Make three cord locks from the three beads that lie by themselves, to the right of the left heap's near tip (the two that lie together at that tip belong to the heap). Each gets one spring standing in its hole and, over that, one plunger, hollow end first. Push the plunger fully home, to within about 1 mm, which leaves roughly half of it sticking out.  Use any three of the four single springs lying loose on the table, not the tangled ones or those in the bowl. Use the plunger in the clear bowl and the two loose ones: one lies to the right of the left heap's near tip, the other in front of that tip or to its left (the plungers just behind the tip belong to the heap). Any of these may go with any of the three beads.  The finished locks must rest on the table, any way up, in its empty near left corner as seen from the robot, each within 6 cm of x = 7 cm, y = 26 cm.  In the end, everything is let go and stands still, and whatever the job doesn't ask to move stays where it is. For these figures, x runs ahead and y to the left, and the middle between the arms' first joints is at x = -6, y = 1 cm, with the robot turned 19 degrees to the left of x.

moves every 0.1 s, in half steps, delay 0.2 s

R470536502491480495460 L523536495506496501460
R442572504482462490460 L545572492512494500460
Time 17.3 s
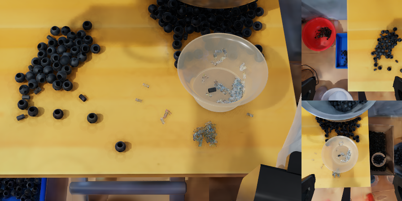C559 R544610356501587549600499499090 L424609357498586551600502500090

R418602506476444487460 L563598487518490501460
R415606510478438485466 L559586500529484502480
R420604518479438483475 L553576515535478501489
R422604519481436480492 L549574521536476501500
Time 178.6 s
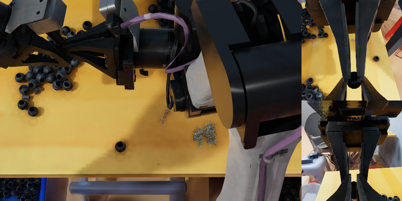C559 R472643356400500503503504600006 L472649354578563494493499400016

R502504500 L503492504
R502504500 L503492504
R500506500 L503494504
R500506500 L503494504
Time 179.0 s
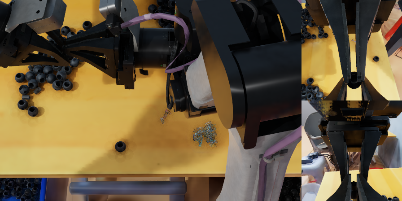C559 R472642356400500503503503600006 L472648354578563494493499400016

R506498499 L500500502
R512492498 L500508500
R522488497496500499514 L500512500
R529486494 L502516500
R549484493 L492524499
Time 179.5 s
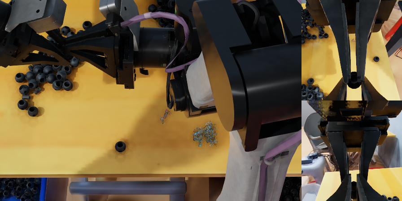C559 R472642356400500504504504600007 L472648354578562494493499400016

R563474491506498501491 L479532497
R559486490489512493494 L445558480499478506490
R546506485470526488500 L414580464495452509490
R536526483454536478500 L394594449493434509490
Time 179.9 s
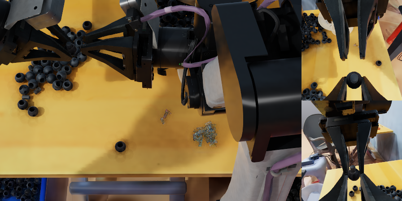C559 R480642356400501508508511599012 L472647355581558497495501400016

R535548491443542472500 L393588455499428510490
R538560501438546464500 L394588467502428512490
R542564500437546458500 L396592466497428510490
R541558502443542452500 L407596469497444510490
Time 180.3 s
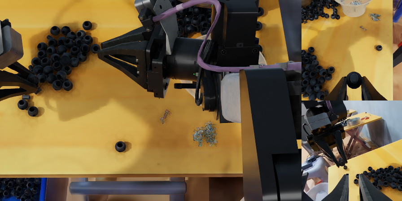C559 R486643353404514523526530592012 L457657347578558522528499404016

R543548504448538449500 L417598471495458511490
R543544502454534444500 L434602473495478511490
R542544496455530442500 L445606471497492510490
R540540496461524437500 L462596471498502512490
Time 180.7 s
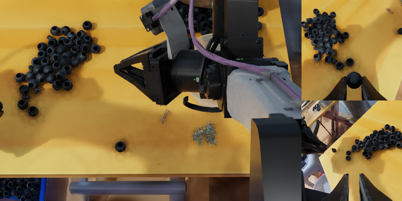C559 R492653353416543533553548570012 L442668343567558546558498418016

R542534498463522437500 L474584473500506512490
R544534500464520434500 L488566475500508514490
R546536499464518434500 L499558476496506513490
R548532499468514432500 L505546475493506511490
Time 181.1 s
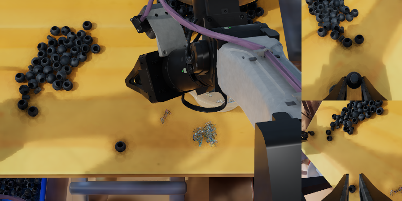C559 R496659351437573527573543553012 L435678342566557549561498421016

R549528501470510432500 L506538473491504509490
R547526501474506431500 L506534473489504508490
R547524501476502433500 L508532471489502506490
R541532502482500442500 L510532470486502504490
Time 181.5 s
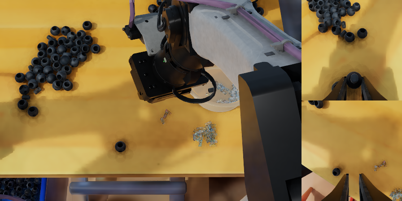C559 R500665349463592514586528543012 L434681342565557550560503420016

R537538505487500453500 L510532470486502504490
R525550508496500470500 L506530473486502504490
R516558514501500482500 L501522482491502505490
R507540517507500493500 L499514490495500505490
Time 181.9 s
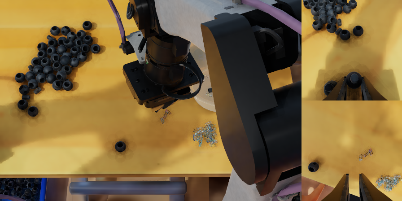C559 R506673348495600498591506542012 L436683340565558548559501419016

R501520518508500497500 L499506494
R495500523510500501500
R493496523510500503500
R493494519508500503500
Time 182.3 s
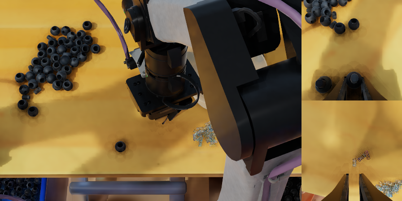C559 R508680347501600496591501542012 L436684339564560547559500419016

R492494517507500503500
R496496513
R495494511
R495494509
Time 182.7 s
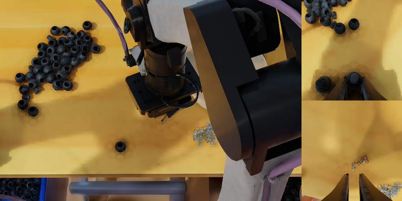C559 R508680348501600498591500542012 L436684339564560547559500419016

R497494507
R497496507
R499496504
R498498502
